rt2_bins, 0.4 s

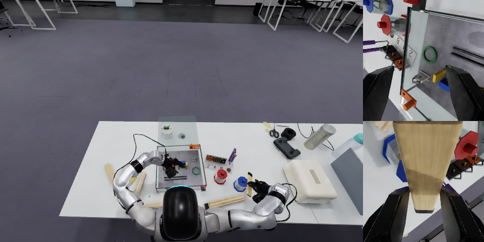R 174 -380 159, 49 28 -83, 41 76 50, 28. L 259 -8 186, -5 -69 -73, -20 72 -66, 50. Camera -108 13 1027, 65 -3 -76, -3 -100 2

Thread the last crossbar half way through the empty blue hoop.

0 142 167 150 184 123 123 255 114 106 155 75 145 132 104
